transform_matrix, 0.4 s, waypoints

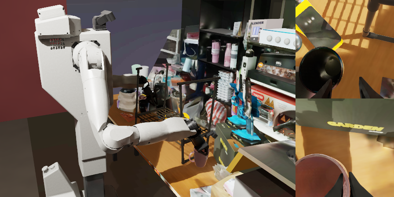R 540 -475 119, 51 -1 -86, -18 -98 -10, 9. L 578 302 128, 36 -46 -81, -86 -49 -10, 37. Camera -277 -1634 946, 36 87 -34, 93 -38 0
right matrix: 0.843 -0.178 0.507 0.540 -0.202 -0.979 -0.007 -0.475 0.498 -0.097 -0.862 0.119; gripper: 0.009
left matrix: 0.357 -0.864 0.356 0.578 -0.737 -0.495 -0.461 0.302 0.574 -0.098 -0.813 0.128; gripper: 0.037

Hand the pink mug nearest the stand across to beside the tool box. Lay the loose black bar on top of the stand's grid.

right matrix: 0.844 -0.179 0.505 0.547 -0.203 -0.979 -0.008 -0.478 0.496 -0.096 -0.863 0.108; gripper: 0.000
left matrix: 0.352 -0.864 0.360 0.595 -0.737 -0.493 -0.463 0.288 0.577 -0.102 -0.810 0.101; gripper: 0.038
